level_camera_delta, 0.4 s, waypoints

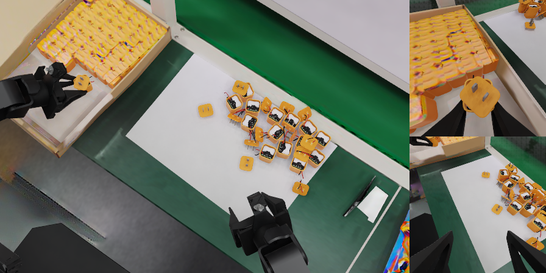R 88 1247 239, -34 59 73, 91 -1 42, 69. L -284 1337 527, 74 56 37, 44 1 -90, 30. Camera 1394, 0 96 29, 100 0 0

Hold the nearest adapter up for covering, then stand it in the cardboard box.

R500500500500500500501 L500516496498501501495
